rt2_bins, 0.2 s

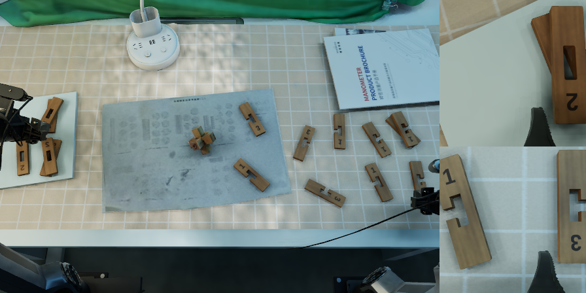R 213 -446 43, 44 2 -90, 3 -100 -1, 45. L 359 430 54, 48 -14 -86, -28 -96 1, 45. Camera -21 -4 855, 38 1 -92, 2 -100 0

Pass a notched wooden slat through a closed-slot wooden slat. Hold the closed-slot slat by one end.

0 131 128 121 128 128 128 142 131 126 124 128 128 128 142
